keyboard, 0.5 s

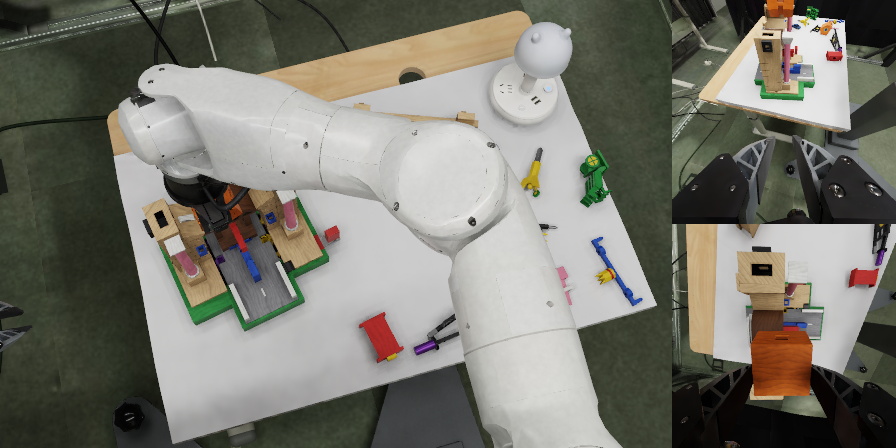R -182 964 351, -4 100 -2, 46 0 -89, 55. L -431 1008 200, 55 78 30, 48 0 -88, 21. Camera 1230, 0 95 32, 100 0 0

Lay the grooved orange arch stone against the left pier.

R> a23 f18 w12 i1 e1 l1 x40
